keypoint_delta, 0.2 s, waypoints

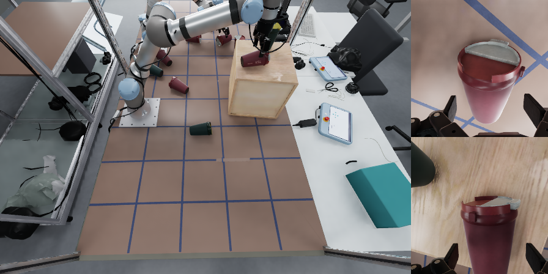R 282 580 835, 2 100 0, 18 0 -98, 89. L 170 911 1536, 24 95 20, -63 -1 78, 88. Camera 993, 1 87 48, 100 -1 0

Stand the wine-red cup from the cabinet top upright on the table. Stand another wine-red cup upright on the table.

R500540502499499500502500501 L509539508497500503502501496
